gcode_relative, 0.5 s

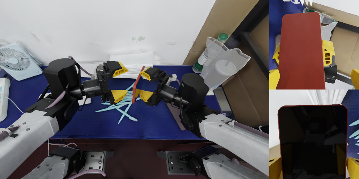R 282 -24 150, 54 82 -21, -42 4 -91, 84. L 261 44 193, 36 -91 -22, 36 -8 93, 94. Camera 52 5 540, 46 0 -89, 1 -100 0

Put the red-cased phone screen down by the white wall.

T1 G91 G1 X0.4 Y0.5 Z0.9 A0.0 B0.0 C0.0 S71.0
T2 G91 G1 X0.7 Y-8.1 Z-13.0 A-1.6 B1.2 C-1.9 S94.0
